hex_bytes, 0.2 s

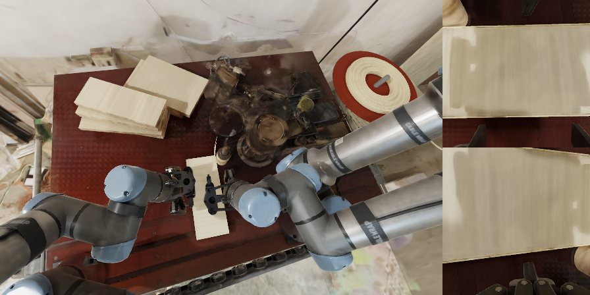R 104 708 117, -9 95 30, -17 -31 93, 0. L -37 722 96, 37 93 7, 17 0 -98, 88. Camera 748, 11 93 34, 99 -12 0

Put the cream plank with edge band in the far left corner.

8057ED843800800800FEE7ED7FE840800800800000
